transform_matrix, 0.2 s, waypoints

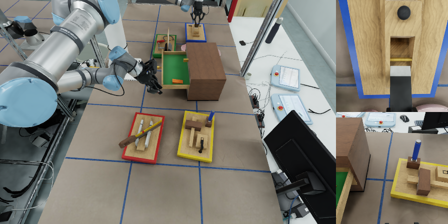R 344 -472 276, 62 4 -79, 7 -100 0, 37. L 612 484 159, 3 -46 -89, 100 2 3, 32. Camera 415 -1131 1006, -2 57 -82, 100 5 1
right matrix: 0.785 0.067 0.615 0.344 0.053 -0.998 0.042 -0.472 0.617 0.000 -0.787 0.276; gripper: 0.037
left matrix: -0.004 0.999 0.034 0.612 0.886 0.020 -0.463 0.484 -0.464 0.028 -0.886 0.159; gripper: 0.032

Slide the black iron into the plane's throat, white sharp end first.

right matrix: 0.786 0.068 0.615 0.344 0.053 -0.998 0.042 -0.471 0.616 0.000 -0.787 0.276; gripper: 0.036
left matrix: -0.021 1.000 0.003 0.616 0.886 0.020 -0.463 0.485 -0.463 -0.007 -0.886 0.157; gripper: 0.000
